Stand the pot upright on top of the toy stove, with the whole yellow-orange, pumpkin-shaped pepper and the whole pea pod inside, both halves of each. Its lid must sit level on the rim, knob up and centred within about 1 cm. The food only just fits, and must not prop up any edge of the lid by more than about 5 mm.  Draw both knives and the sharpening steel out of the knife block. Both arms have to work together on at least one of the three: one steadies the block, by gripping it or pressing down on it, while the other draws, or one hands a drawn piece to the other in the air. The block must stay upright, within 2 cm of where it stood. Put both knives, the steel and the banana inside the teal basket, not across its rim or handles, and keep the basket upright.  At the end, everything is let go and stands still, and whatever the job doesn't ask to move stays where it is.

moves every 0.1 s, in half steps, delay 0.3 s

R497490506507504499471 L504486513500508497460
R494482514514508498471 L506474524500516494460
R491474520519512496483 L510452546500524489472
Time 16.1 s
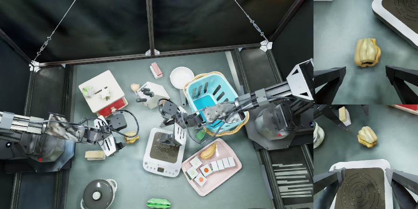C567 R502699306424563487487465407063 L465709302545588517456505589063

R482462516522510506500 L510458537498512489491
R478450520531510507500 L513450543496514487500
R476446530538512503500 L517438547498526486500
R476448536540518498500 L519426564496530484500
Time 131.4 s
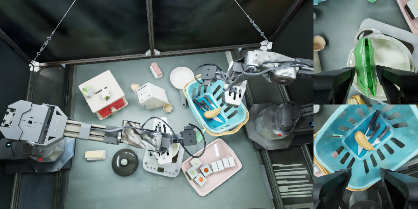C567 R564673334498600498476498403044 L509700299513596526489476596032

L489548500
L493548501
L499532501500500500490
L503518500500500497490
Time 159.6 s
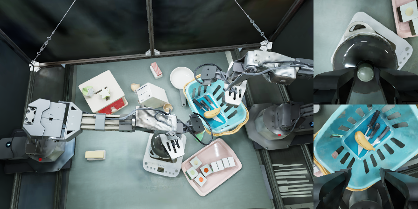C567 R564673334498600498476498403044 L511694295500600502469498595025

L500518500
L499512501
L499508501
L497504500
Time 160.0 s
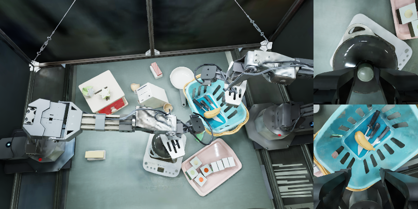C567 R564673334498600498476498403044 L511695295501600502469499595025

L497502500
hold
hold
hold
hold
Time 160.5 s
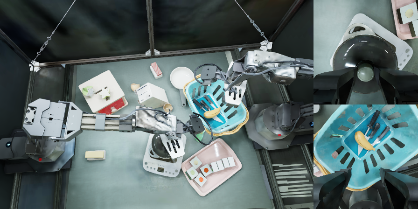C567 R564673334498600498476498403044 L511695295501600502469498595025

hold
L497508500
L494514500500500503490
L494518500
L494520500
L497518500
L500514500499500501490
L497514500
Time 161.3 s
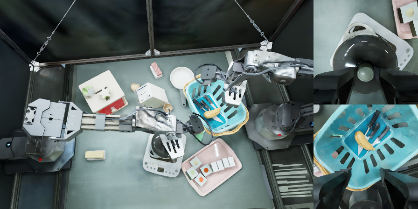C567 R564673334498600498476498403044 L511696295501600502469498595025

L497514500
L496512498500500503522
L497512500500500503522
L496512498500500503515
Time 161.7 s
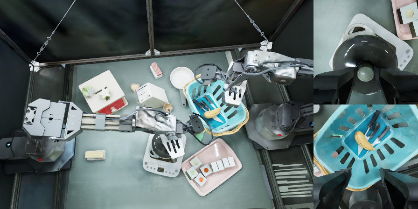C567 R564673334498600498476498403044 L511696295501600502469499595025

L494512500
L496512498
L496512498
L496512498
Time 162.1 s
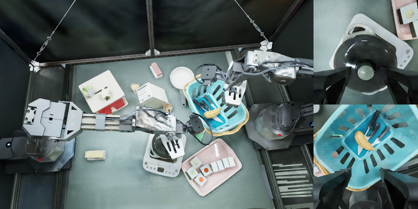C567 R564673334498600498476498403044 L511696295501600502469499595045

L496512498
L496512498
L507482499499500496500
L520448501499500487500
L493436501500502492500
L460432502500502497500
L455442501500502500500
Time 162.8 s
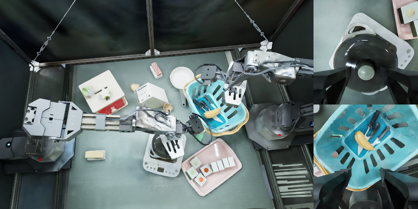C567 R564673334498600498476498403044 L511696295501600502469499595045

L443460504500504500500
L429472506499506501500
L419474510500508500500
L442480508
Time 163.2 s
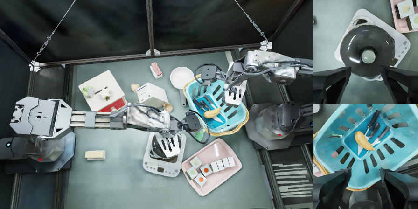C567 R564673334498600498476498403044 L505688295501600502471499596045

L440482506500506497500
L432484506500508497500
L419482507500508497500
L446486507
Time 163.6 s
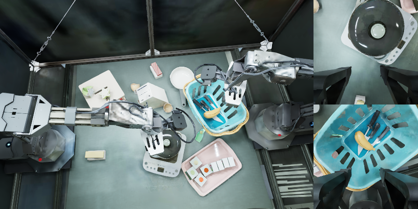C567 R564673334498600498476498403044 L493685296500600501475499597045

L445490505500504500500
L433490505500506500500
L422488507501506499500
L447490505
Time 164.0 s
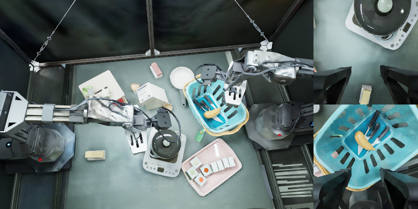C567 R564673334498600498476498403044 L482683297501600501479499598045

L446494504500504500500
L433494505500506500500
L422490507500508500500
L446496504
